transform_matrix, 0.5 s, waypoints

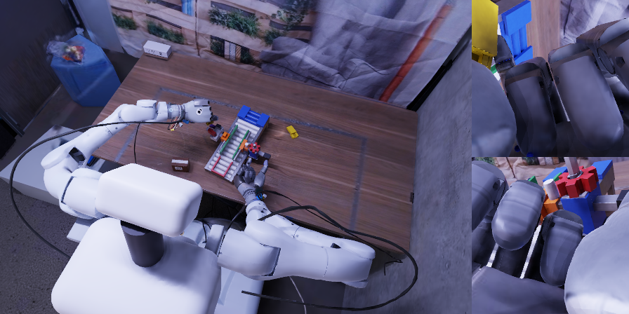R 462 -99 119, 96 2 29, -13 -87 48, 65, tips -59 -126 242, -55 -205 242, -19 -136 143, 4 -133 146, 21 -137 140. L 574 152 154, 72 11 -68, 45 -82 34, 23, tips -79 150 215, -80 184 216, -35 142 113, -14 142 110, 7 145 107. Camera -170 -242 1221, 48 18 -86, 34 -94 0
right matrix: -0.261 -0.126 0.957 0.462 0.496 -0.868 0.021 -0.099 0.828 0.480 0.289 0.119; gripper: 0.065; thumb: -0.059 -0.126 0.242; index: -0.055 -0.205 0.242; middle: -0.019 -0.136 0.143; ring: 0.004 -0.133 0.146; little: 0.021 -0.137 0.140
left matrix: 0.523 0.450 0.724 0.574 0.556 -0.824 0.111 0.152 0.647 0.344 -0.681 0.154; gripper: 0.023; thumb: -0.079 0.150 0.215; index: -0.080 0.184 0.216; middle: -0.035 0.142 0.113; ring: -0.014 0.142 0.110; little: 0.007 0.145 0.107

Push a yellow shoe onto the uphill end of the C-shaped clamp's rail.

right matrix: -0.259 -0.127 0.958 0.462 0.496 -0.868 0.019 -0.099 0.829 0.480 0.287 0.119; gripper: 0.066; thumb: -0.059 -0.127 0.242; index: -0.054 -0.204 0.242; middle: -0.019 -0.135 0.144
left matrix: 0.606 0.300 0.737 0.589 0.514 -0.855 -0.074 0.086 0.607 0.424 -0.672 0.174; gripper: 0.000; middle: -0.035 0.142 0.114
